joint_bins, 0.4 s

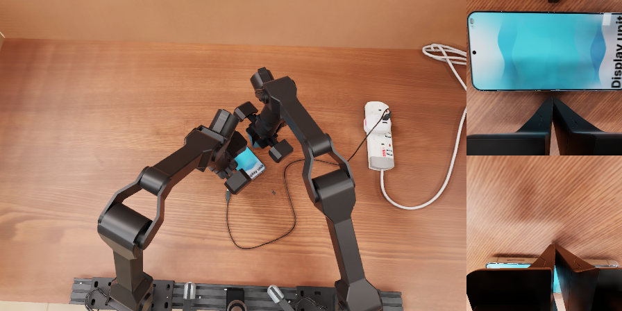R joints 23 147 124 -72 -17 70, 418 -21 14, -17 24 -96, -74 -67 -3, 0. L joints -26 115 69 -31 7 22, 351 56 13, 16 -21 -97, -75 -66 2, 0. Camera 36 16 926, 36 2 -93, 4 -100 -1

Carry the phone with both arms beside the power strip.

133 123 119 134 128 133 0 128 128 128 128 128 128 0
